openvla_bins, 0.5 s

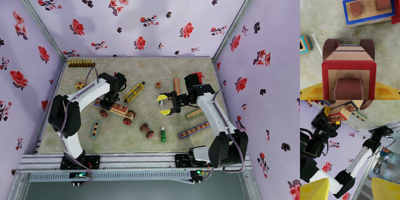R 50 27 758, -93 24 28, 24 97 -2, 48. L -243 32 917, -30 45 84, 36 -76 54, 31. Camera 912, 2 -48 -88

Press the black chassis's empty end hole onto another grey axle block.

128 128 128 128 128 128 131 126 128 129 128 128 128 0
